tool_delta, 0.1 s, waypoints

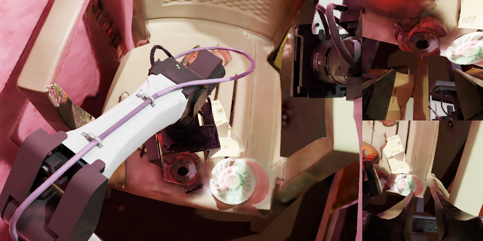R 200 506 267, -1 85 52, 100 1 2, 30. L 6 709 200, 2 100 -4, 99 -1 16, 87. Camera 801, 0 93 37, 100 0 0

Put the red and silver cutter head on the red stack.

R500500500500500500501 L498492511500504496501
